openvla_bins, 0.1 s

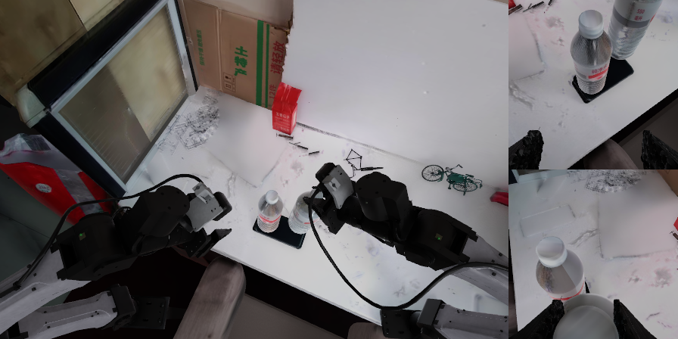R 134 60 621, -60 -21 78, 68 -65 35, 34. L -77 109 589, 61 -1 80, 53 74 -40, 65. Camera 871, 1 -48 -88

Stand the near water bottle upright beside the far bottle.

127 129 130 128 127 127 0 128 128 128 128 128 128 179
